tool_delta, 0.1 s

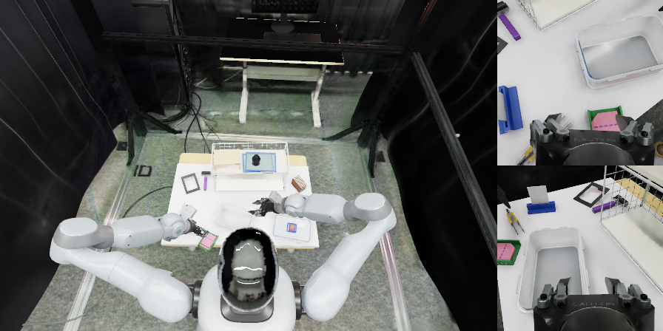R 32 1298 632, -63 71 31, 44 0 90, 52. L -211 1314 529, 26 91 33, 80 -1 -60, 82. Camera 1406, 1 82 57, 100 -1 0

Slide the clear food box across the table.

R510500534506500494482 L514476487497510505501
